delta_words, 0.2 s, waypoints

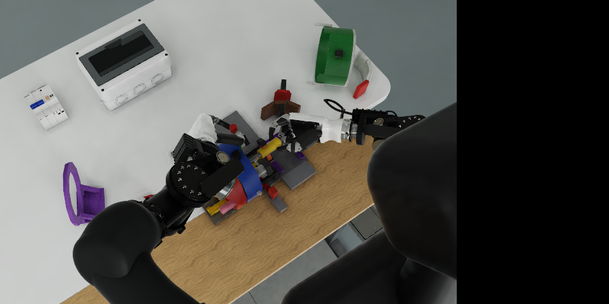R 103 1072 516, -74 -45 -50, -58 3 82, 19, tips -110 117 151, -123 162 166, -106 114 121, -122 112 104, -143 110 95. L 14 969 499, 75 44 49, -65 33 68, 15, tips 48 118 186, 51 169 197, 52 125 145, 71 130 131, 93 133 126. Camera 1173, 0 91 42, 100 0 0

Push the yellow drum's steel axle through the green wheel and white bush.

R left 4 near 4 tipaway 0 close 19t500500500i500500500 L right 0 close 15t500500500i500500500
